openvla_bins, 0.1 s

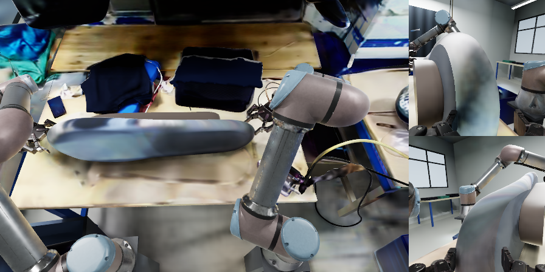R 194 -35 1056, -76 61 -20, -62 -62 48, 62. L -576 30 970, 90 42 -11, -41 74 -54, 75. Camera 1004, -1 -52 -86

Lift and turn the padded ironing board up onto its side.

128 128 127 128 128 128 179 128 128 128 128 128 128 180
